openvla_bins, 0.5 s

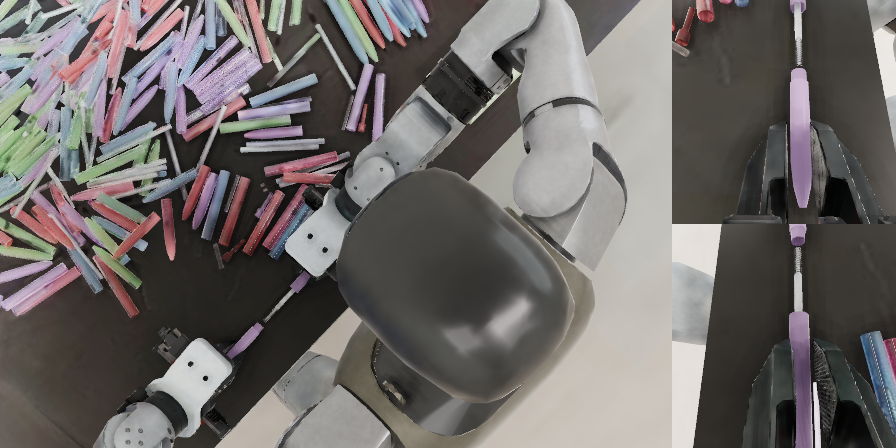R -30 53 1046, -48 63 61, -74 -67 11, 10. L -108 138 1036, 52 -45 73, 74 66 -12, 10. Camera 1057, 0 -16 -99

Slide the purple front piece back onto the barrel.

128 128 128 128 128 128 10 132 124 129 128 128 128 10
